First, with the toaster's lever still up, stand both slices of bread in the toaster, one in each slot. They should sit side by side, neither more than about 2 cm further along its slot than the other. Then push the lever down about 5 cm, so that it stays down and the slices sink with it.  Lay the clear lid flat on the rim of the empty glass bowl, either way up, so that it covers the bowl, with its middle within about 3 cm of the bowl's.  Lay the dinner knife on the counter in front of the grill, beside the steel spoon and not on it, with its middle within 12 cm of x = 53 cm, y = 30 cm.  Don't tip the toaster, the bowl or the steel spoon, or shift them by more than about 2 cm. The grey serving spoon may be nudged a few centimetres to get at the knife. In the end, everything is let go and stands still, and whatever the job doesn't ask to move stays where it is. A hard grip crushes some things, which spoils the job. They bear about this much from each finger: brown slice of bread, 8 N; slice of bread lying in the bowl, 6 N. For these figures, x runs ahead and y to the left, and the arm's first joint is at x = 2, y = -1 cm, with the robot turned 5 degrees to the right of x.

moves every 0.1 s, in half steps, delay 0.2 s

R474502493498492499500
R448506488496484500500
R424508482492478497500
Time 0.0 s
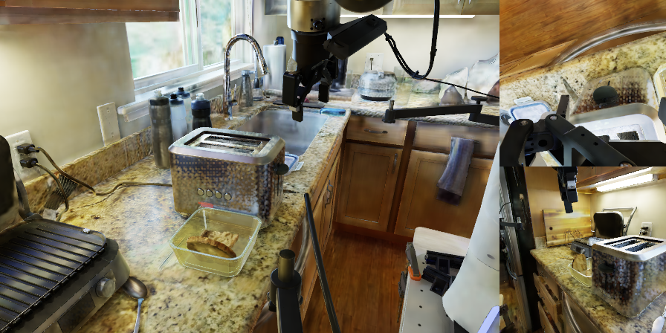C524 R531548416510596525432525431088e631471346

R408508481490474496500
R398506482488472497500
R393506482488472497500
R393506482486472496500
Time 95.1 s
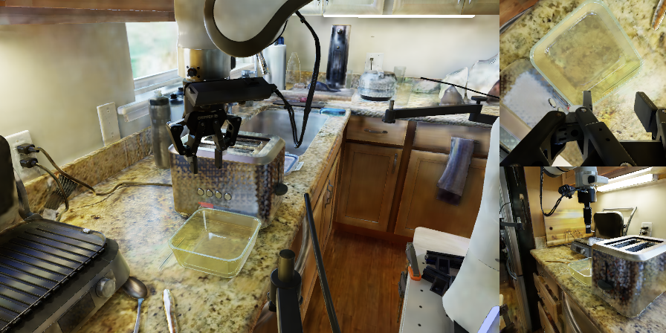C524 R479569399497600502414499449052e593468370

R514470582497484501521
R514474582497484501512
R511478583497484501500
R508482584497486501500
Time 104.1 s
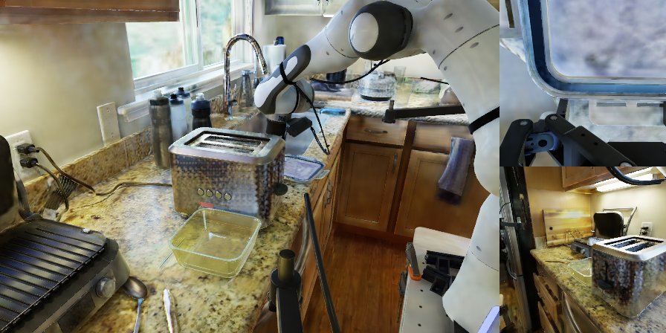C524 R520624526489599507446499416088e574506427

R544492464503512499500
R540492466503510499500
R537492469503510499500
R535492470503510499500
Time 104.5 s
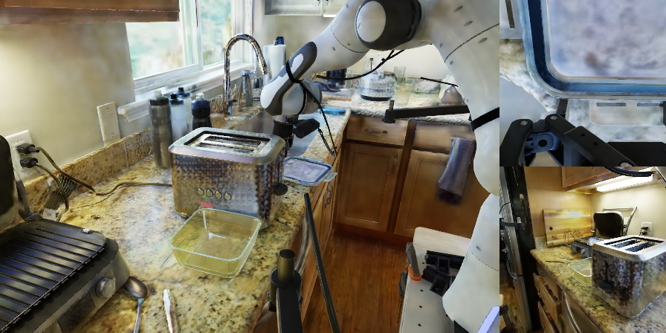C524 R525624523489599507443499418088e576502425

R536492473503510499500
R535492475503510499500
R535492475504510500500
R532492476504510500500
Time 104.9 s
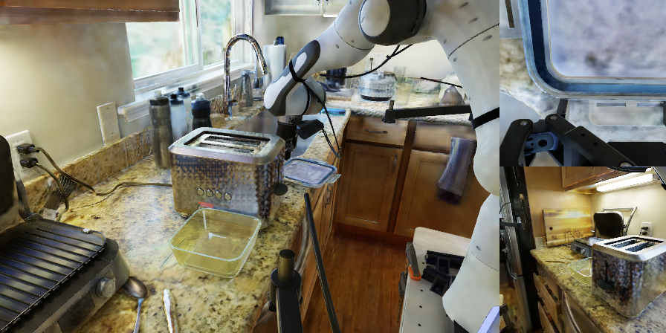C524 R528624520489599507442499419088e577500424

R527492477504508498500
R522492481503506499500
R517492485503506499500
R516492486504506498500
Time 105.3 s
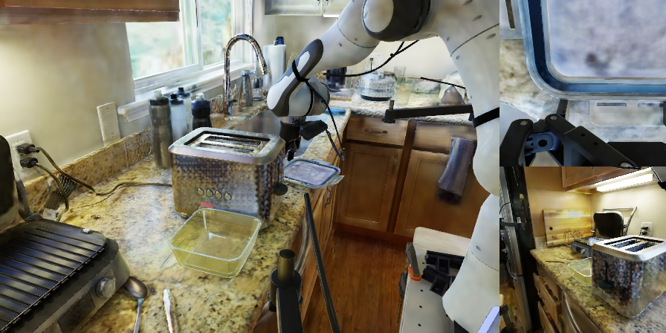C524 R530624519489599507441499419088e578498423

R515492488504506498500
R515492488504506498500
R515494488503504499500
R510496488
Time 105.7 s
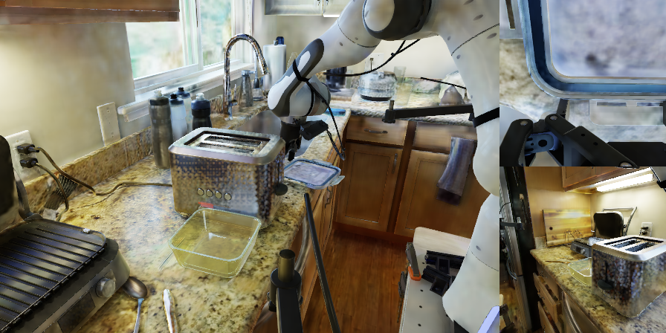C524 R531624519489599507440499420088e578498423

R506498490
R503500495
hold
R498504503
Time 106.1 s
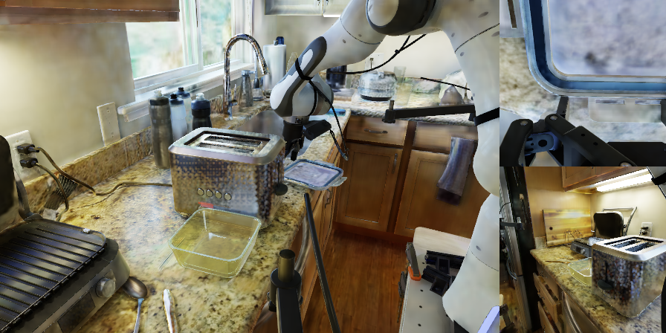C524 R532623517489599508439500421088e579495421

R500504504
R500504504
R500504504
R500504504
R500504504
R500504504
R500504504
R498476506
R498448506503500499500
R517430506509496496500
R539418501515492495500
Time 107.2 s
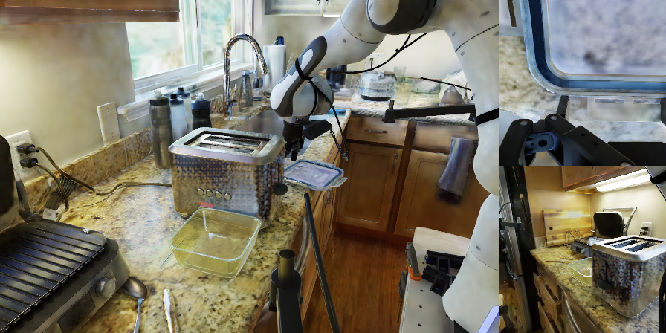C524 R532622517489599509439500421088e579495420

R553424472519488493462
R560436443521486492462
R553454413521486492465
R545466393519486493475
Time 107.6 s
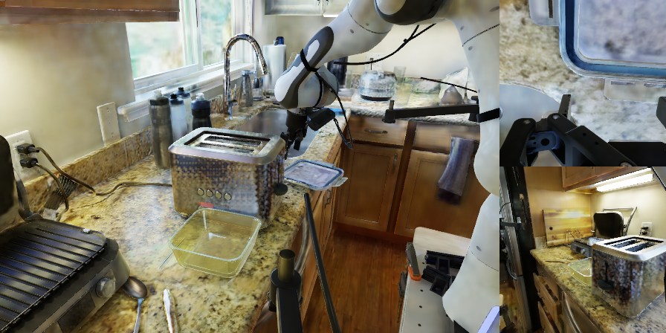C524 R536613520491598517441508420080e581490416

R538472382518486495485
R536472381518488495494
R535472382518488495500
R535472385518490497500
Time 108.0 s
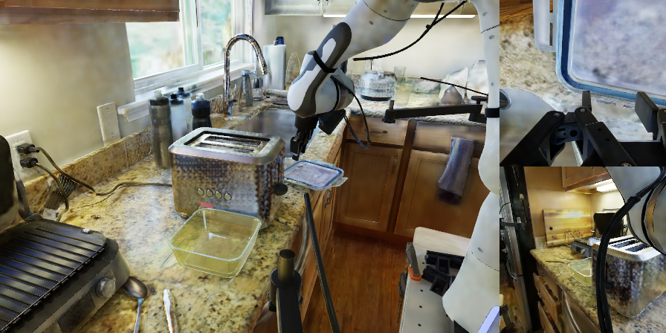C524 R542609509494596527447520417049e585481406

R534472384517490499500
R533474386517490499500
R531474392515490498500
R522478414511494502500
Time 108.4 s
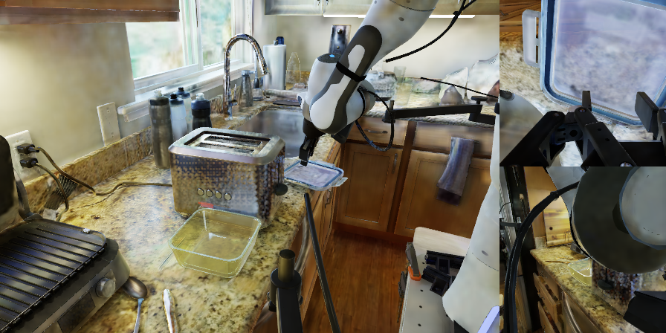C524 R546607495495593537454531417049e589475396

R519480422511496502500
R513482442508496503500
R512486448512494500500
R512490455514494500500
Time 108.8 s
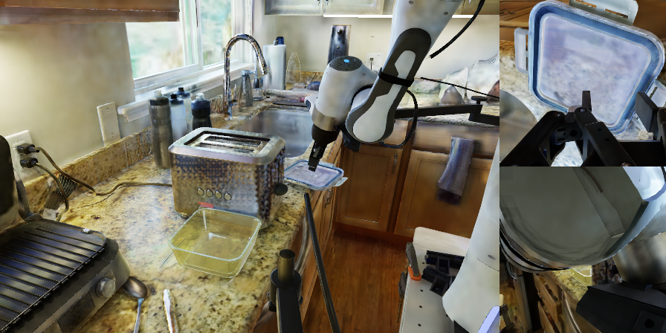C524 R550605483495590543458537417049e595471390

R515494450521492497500
R516492460521494497500
R518496464530490493500
R518498469539488491500
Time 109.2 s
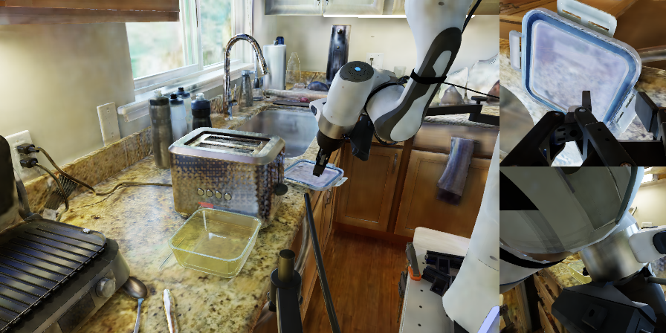C524 R551605475493587549463543418049e599469387

R513504473547484490500
R506506475550482492500
R498508480552480493500
R498510485552478493500
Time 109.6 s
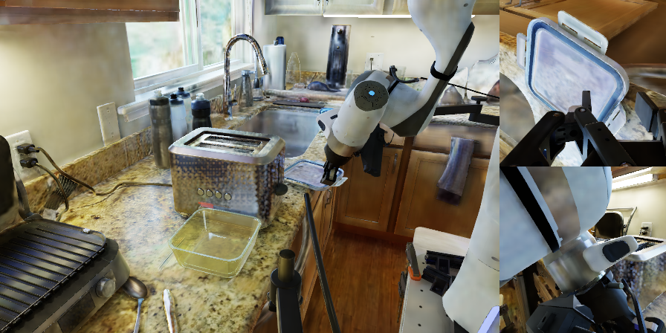C524 R555608470494578562472559424049e600468385

R499512487552478493500
R500516488552478493500
R499522490551478490500
R498528489551476490500
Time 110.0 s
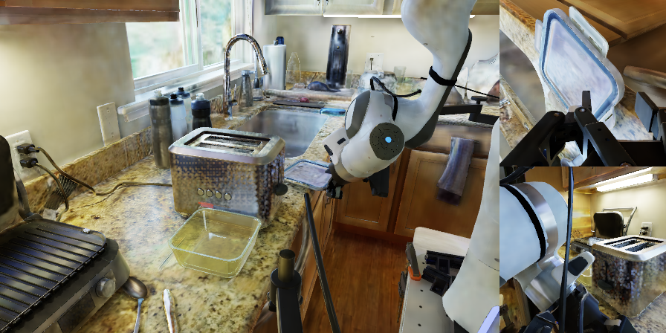C524 R557611467490560579483577439049e597469383

R496532488550476489500
R496536488550474489500
R495540490549474486500
R495544492549474486500
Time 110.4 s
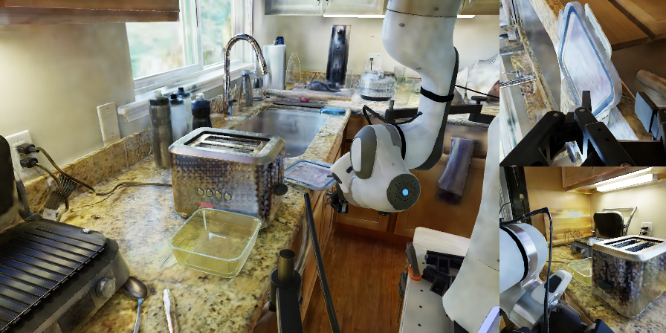C524 R558614465484539591493591459049e584473385

R492540512541480488500
R489534529531484492500
R486524534522492495500
R484512540515496498500
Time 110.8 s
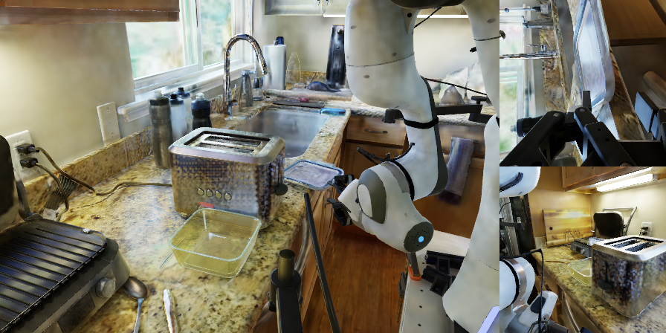C524 R558618464474520594502598480049e563484388

R485502535510500499500
R486496534506500502500
R491492532
R495492530
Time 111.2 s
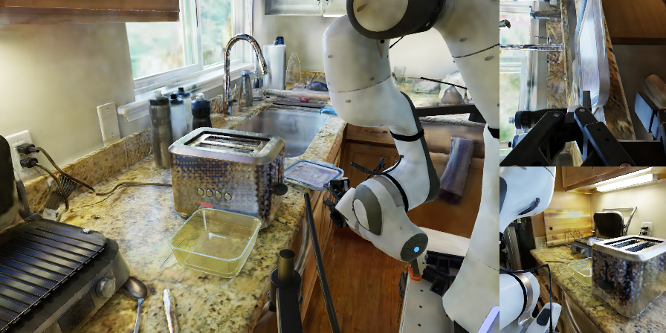C524 R556621468472515595505599485049e554492389

R496496528e495506504
R496500528e493508503
R493502529
R490504522
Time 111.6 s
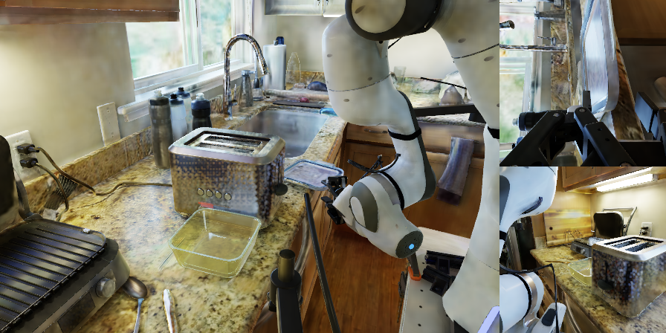C524 R555619471472514595504599487049e554493390

R492504516
R494504510
R495504508
R496504507
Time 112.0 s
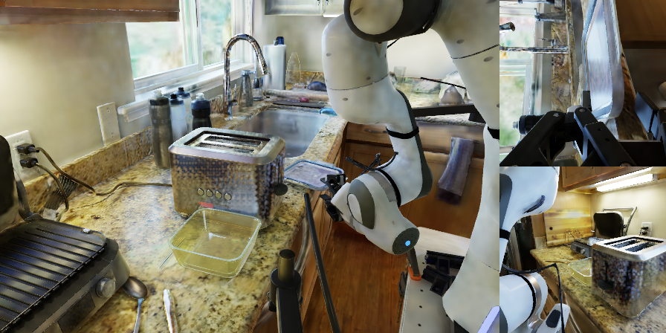C524 R555619474472513595504599487049e554493390

R494504506
R496504507
R497504505
hold
hold
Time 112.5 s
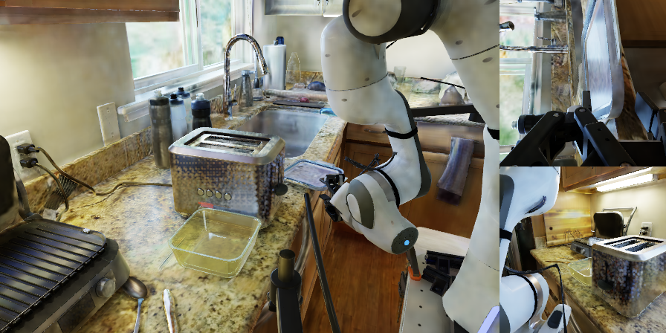C524 R555620474472513595504599487049e554493390

hold
hold
hold
R499498497500500500460
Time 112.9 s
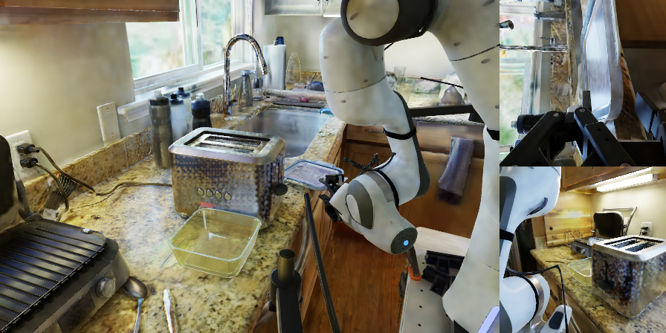C524 R554620475472513595504599487049e553494390

R499498497500500500460
R501498498500500500460
R501498498500502500463
R501498498500502500473
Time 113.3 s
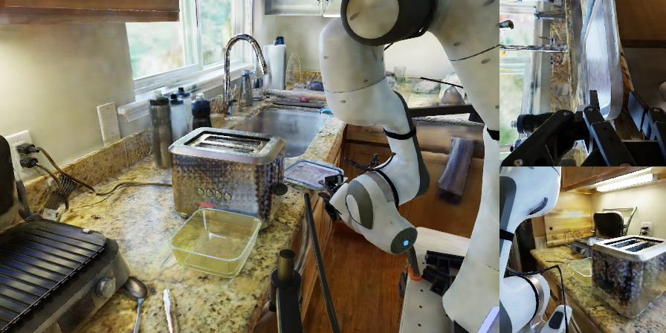C524 R554620475472513595504599487031e553494390

R501498498500502500482
R501498498500502500486
R501498498500502500486
R501498498500502500486
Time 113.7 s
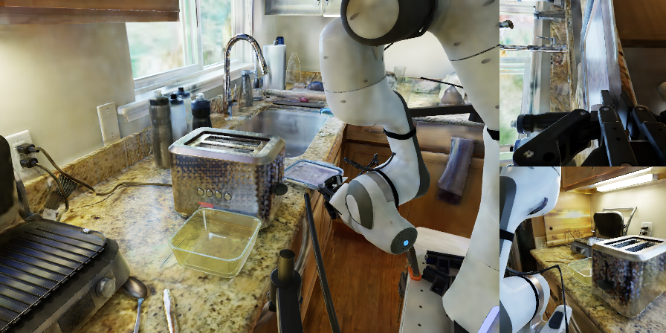C524 R554620475472514595504599487013e553493390

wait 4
R499456502
R498412503
R498372503
R497346501
R499332494503498499490
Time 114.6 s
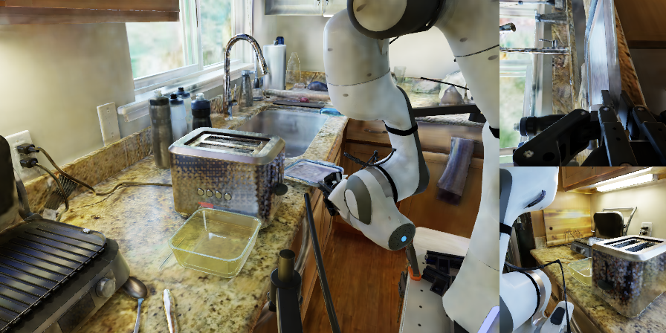C524 R554616476473514595504599487013e558489389

R498324489
R494320484506496502490
R491318485508496503490
R497360486508496503490
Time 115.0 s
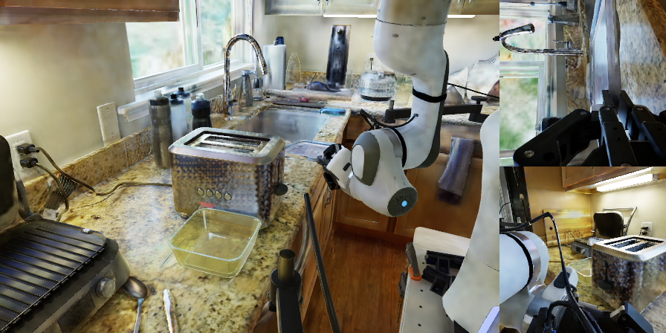C524 R552596478474514596505599487012e585473384

R500358488510496504490
R501356491512496500490
R486346484513496499490
R476336475514498500490e648536405
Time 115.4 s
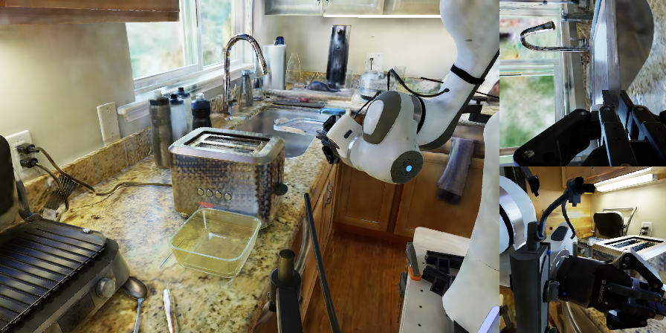C524 R550576477473513595502599487012e619467377

R469362459513500499490e608532417
R465392447512502496490
R463432439510502495490
R461460435509502494490
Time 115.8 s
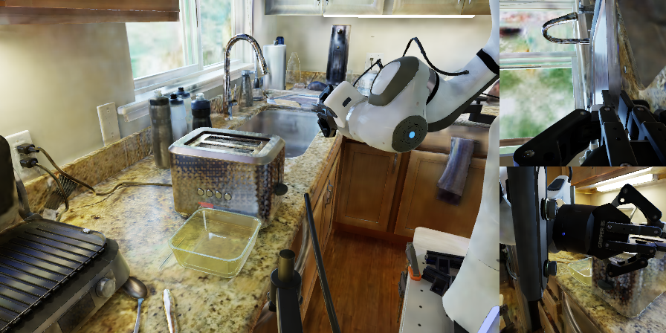C524 R543556473471509595500600490012e638471367

R457474434509502494490
R454478435510504495490
R453478437512504493490
R452480438512504493490e466486502
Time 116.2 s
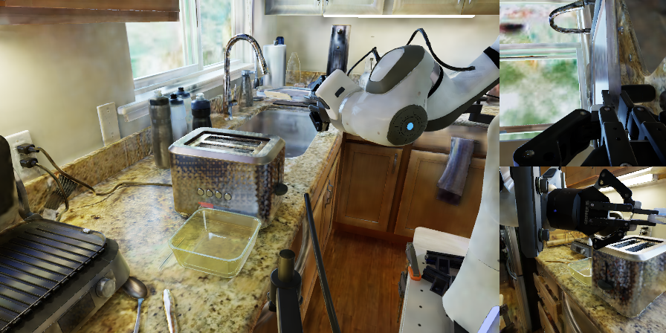C524 R536550462470509595499599490012e642473363

R453482439512504493490e458484499
R452484441512504493490
R451486440512502493490
R449488439512500493490
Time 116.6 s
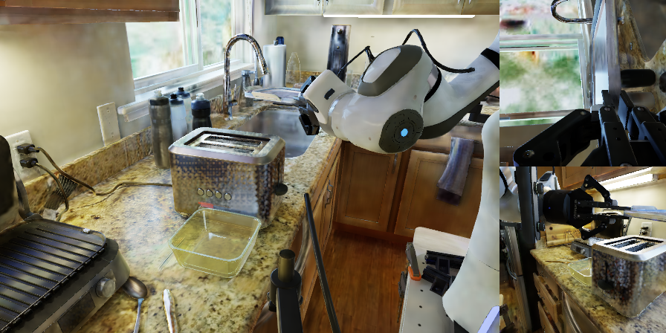C524 R527548449469509595499600491012e641472364

R450488437512498493490
R451490435512496493490
R454492435512494493490
R456494432512492493490
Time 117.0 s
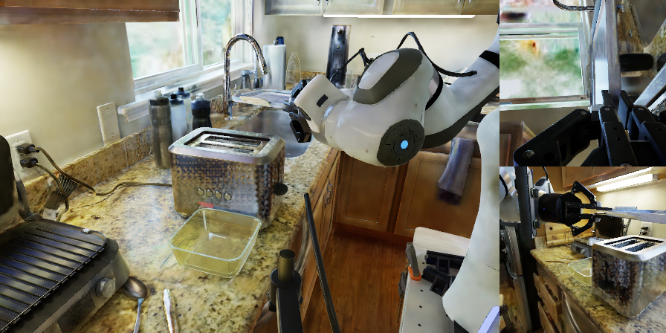C524 R520548437466508594499600491012e638471365

R460498429510490495490
R464500427510490495490
R469502426511488498490e471492489
R472504425511486498490e474492488
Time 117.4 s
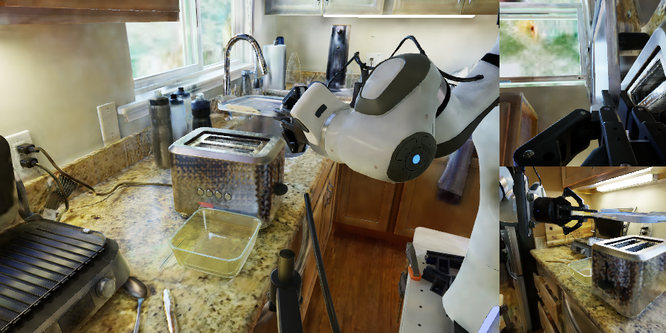C524 R514549425459508591501600491012e635470365

R475506424510484499490
R476512423509482501490
R478516419507482500490
R478518419506482502490
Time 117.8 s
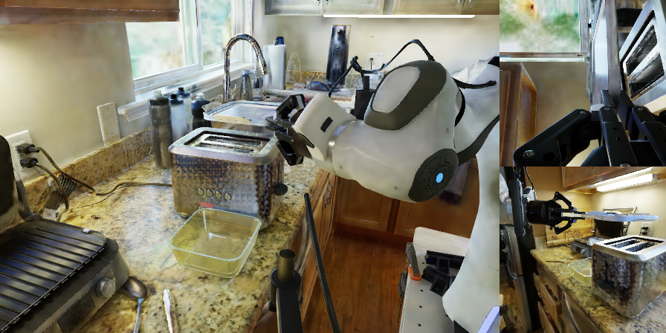C524 R509550411450507586503600493012e634470365

R479518418506482502490
R478518419506482502490
R478518419506482502490
R476518418506482502490
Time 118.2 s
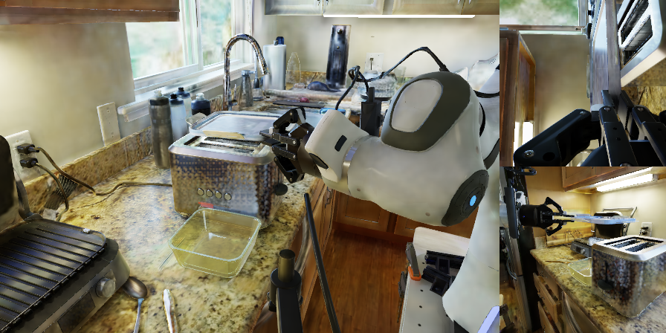C524 R506553398440507580504600494012e633469365

R475520420506482502490
R473522419506482502490
R469534426505486503490
R467544429505490503490
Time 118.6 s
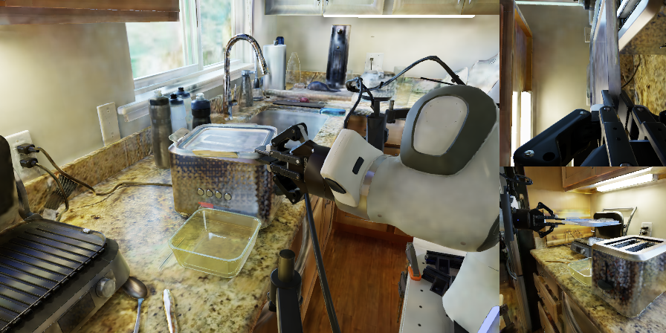C524 R503556384431507572505600495012e630468364

R467562448505500503490
R468578461505506503490
R470594481506514502490
R469602492506518502490
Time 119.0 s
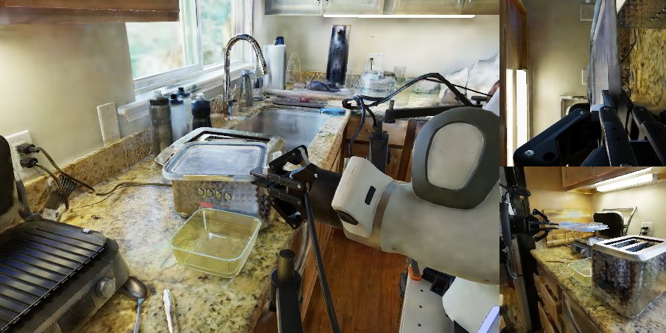C524 R501562374427507567505600495012e621467362

R472608503506520502490
R472608506506522502490
R476602508506522502490
R479592510505518503490
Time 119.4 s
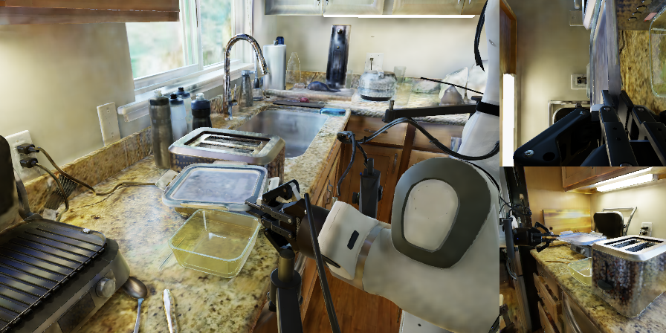C524 R499575373431507572505600495012e599467357

R481576511505516503490
R485550512507512504490
R488538516507510504490
R489530517507508504490
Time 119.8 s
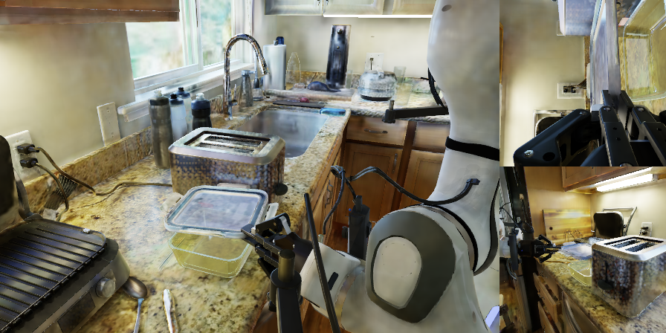C524 R497588372436508576506600494012e580473353

R491526518506506506490
R492522516506504506490
R490518515507504507490
R490516515508504505490e450528504
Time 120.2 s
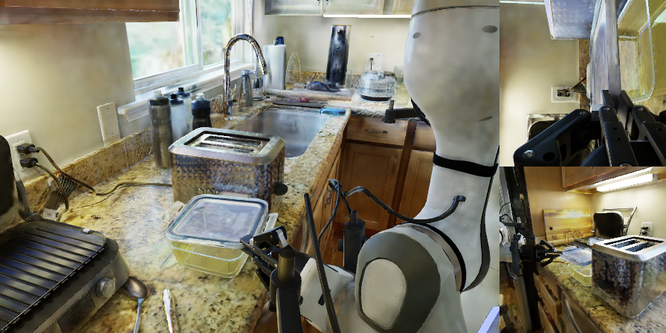C524 R497594373438509578506600494012e573476352

R489516514508502505490e450530504
R489518514507502504490
R487512509506500506490
R487506506506498506490
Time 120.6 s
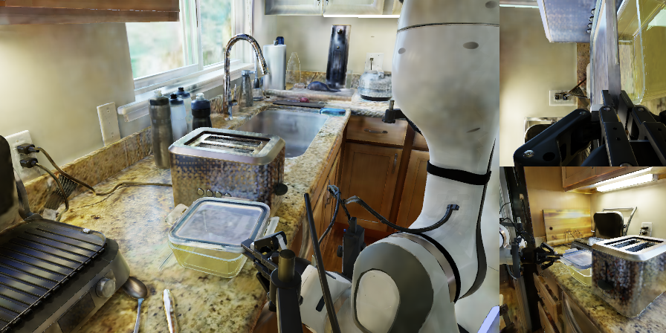C524 R498597374439508579506600494012e569478351

R485500505506498506490
R485496505506498506490
R485494505507498507490
R485494505507498507490
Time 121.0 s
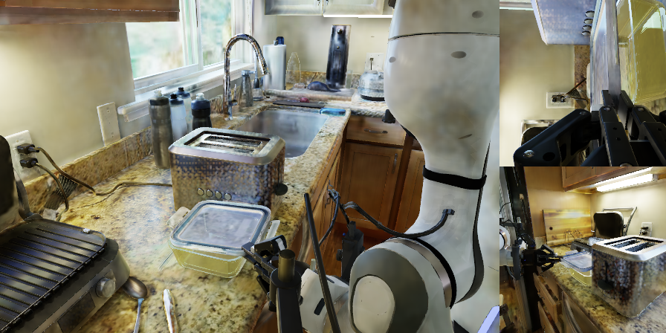C524 R498598374440509579506600494012e567480351

R488500504507498504490
R492504502
R496502502
hold
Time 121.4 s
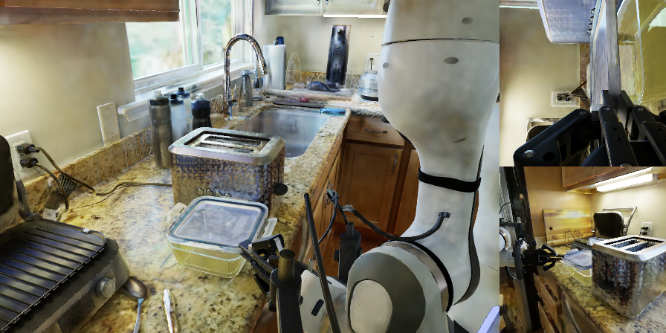C524 R496598375439505579503600496012e565481352

hold
R501496498
R501496498
R500496500
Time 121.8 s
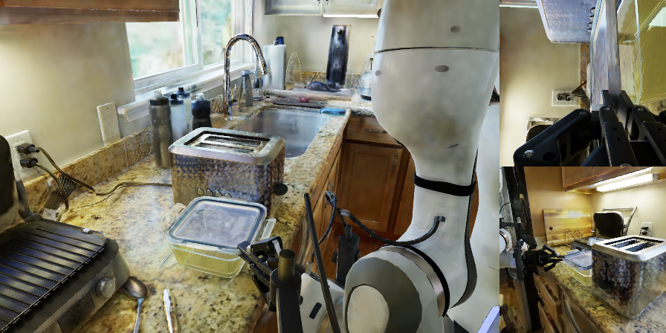C524 R496598375439504579503600497012e563482352

R502496501
R502496501
R502496501
R502496501
R502514501
R501532503
R501540503
R501542503
R498538503500500500523
R496532502500500500523
R496524502500500500523
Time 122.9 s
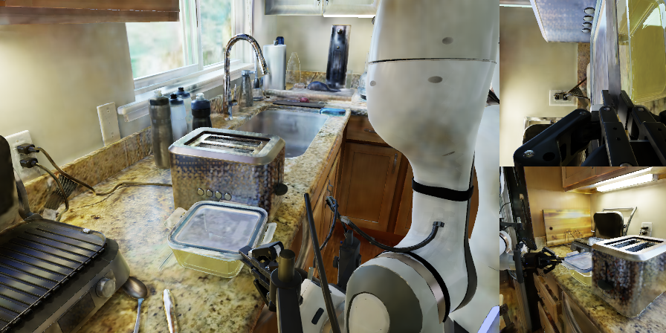C524 R497601375439505579503600497012e561483351

R496522502500502500514
R496518502500502500505
R496518502
R509516489
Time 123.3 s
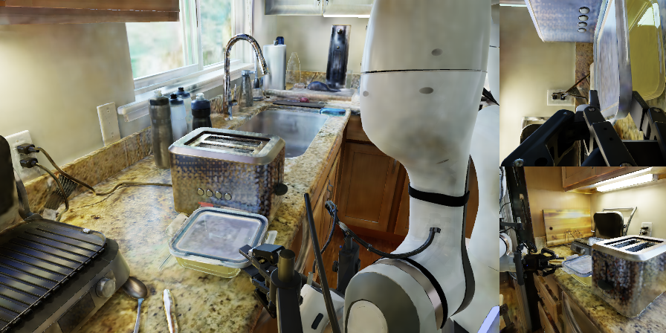C524 R496603375439505579503600497036e559485351

R522516473
R534504462500500500524
R547492456500502500524
R555468459500502500521
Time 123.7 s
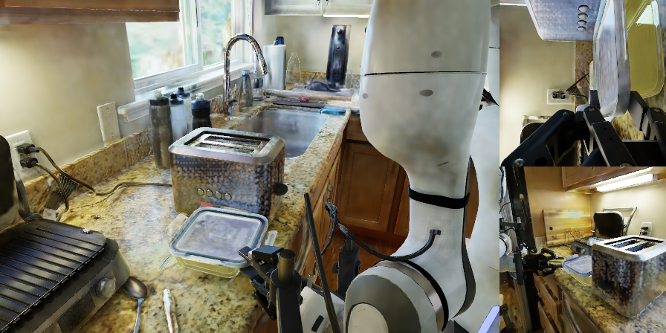C524 R497603373438505578503600497037e559485351

R558448468500502500512
R546450484
R534460495
R524476503
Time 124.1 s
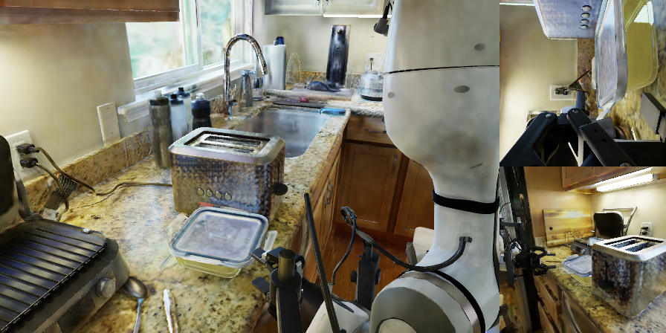C524 R502600367438504578503600496059e562484348

R518492505500504496500
R517500504500504493500
R515504502500504493500
R512504500500502493500
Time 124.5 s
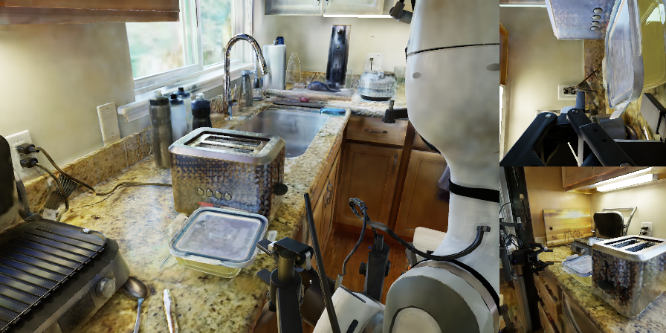C524 R504596367438503578500600497060e566481348

R508502498
R504500498
hold
hold
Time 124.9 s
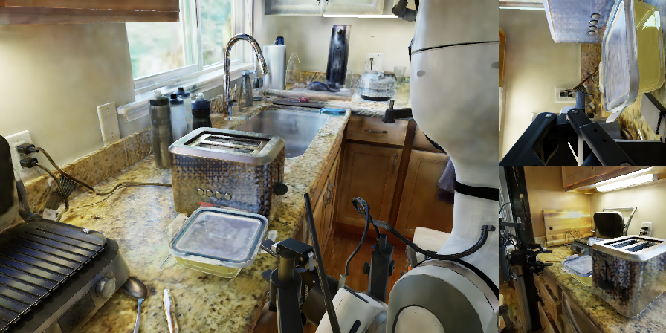C524 R505597367439504579503600497060e567480348

hold
hold
hold
hold
